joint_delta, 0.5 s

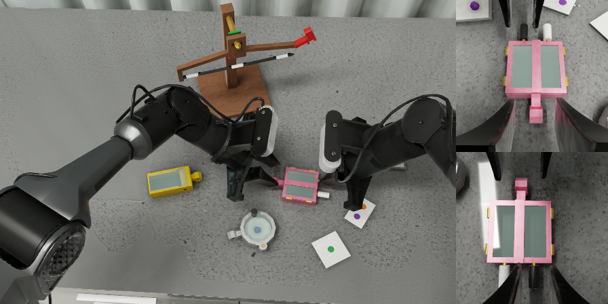R joints 9 96 -66 33 59 -87, 313 -132 53, 7 47 -88, 99 -13 1, 20. L joints -30 110 -82 -49 59 95, 314 -27 49, -8 -66 -74, -99 13 -1, 30. Camera -1 -5 715, 46 7 -88, 6 -100 -4

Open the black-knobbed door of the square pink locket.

R502512538518458471499 L493524525473468541499
